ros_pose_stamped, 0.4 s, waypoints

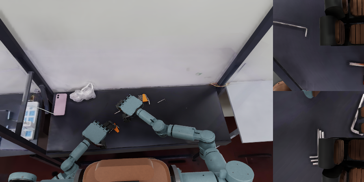R 441 3 43, -20 -15 -97, -92 -30 23, 78, tips -75 -64 115, -95 -153 119, -72 -167 115, -14 -82 62, 6 -92 54. L 302 139 28, -18 5 -98, 95 -25 -19, 117, tips -80 58 118, -105 188 105, -81 201 100, -12 82 61, 8 92 53. Camera -28 -20 1284, 45 -3 -89, -5 -100 1
right_pose: {position: {x: 0.4411, y: 0.0032, z: 0.0425}, orientation: {x: 0.806, y: -0.579, z: -0.038, w: 0.119}}
right_gripper: {position: 0.0777}
right_thumb: {thumb_x: -0.0752, thumb_y: -0.0638, thumb_z: 0.1151}
right_index: {index_x: -0.0948, index_y: -0.1535, index_z: 0.1185}
right_middle: {middle_x: -0.0718, middle_y: -0.1667, middle_z: 0.1152}
right_ring: {ring_x: -0.0143, ring_y: -0.0819, ring_z: 0.0618}
right_little: {little_x: 0.0055, little_y: -0.0920, little_z: 0.0536}
left_pose: {position: {x: 0.3020, y: 0.1386, z: 0.0278}, orientation: {x: -0.789, y: -0.607, z: 0.058, w: 0.073}}
left_gripper: {position: 0.1169}
left_thumb: {thumb_x: -0.0796, thumb_y: 0.0579, thumb_z: 0.1176}
left_index: {index_x: -0.1054, index_y: 0.1875, index_z: 0.1052}
left_middle: {middle_x: -0.0814, middle_y: 0.2014, middle_z: 0.1001}
left_ring: {ring_x: -0.0121, ring_y: 0.0824, ring_z: 0.0609}
left_little: {little_x: 0.0082, little_y: 0.0918, little_z: 0.0526}

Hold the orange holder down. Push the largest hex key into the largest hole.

right_pose: {position: {x: 0.4411, y: -0.0003, z: 0.0372}, orientation: {x: 0.805, y: -0.580, z: -0.037, w: 0.120}}
right_gripper: {position: 0.0772}
right_thumb: {thumb_x: -0.0748, thumb_y: -0.0637, thumb_z: 0.1151}
right_index: {index_x: -0.0949, index_y: -0.1536, index_z: 0.1185}
right_middle: {middle_x: -0.0720, middle_y: -0.1671, middle_z: 0.1151}
right_ring: {ring_x: -0.0142, ring_y: -0.0819, ring_z: 0.0616}
left_pose: {position: {x: 0.3023, y: 0.1385, z: 0.0249}, orientation: {x: -0.789, y: -0.607, z: 0.058, w: 0.072}}
left_gripper: {position: 0.1167}
left_thumb: {thumb_x: -0.0795, thumb_y: 0.0580, thumb_z: 0.1175}
left_index: {index_x: -0.1055, index_y: 0.1876, index_z: 0.1051}
left_middle: {middle_x: -0.0817, middle_y: 0.2018, middle_z: 0.0998}
left_ring: {ring_x: -0.0121, ring_y: 0.0825, ring_z: 0.0610}
left_little: {little_x: 0.0082, little_y: 0.0919, little_z: 0.0529}
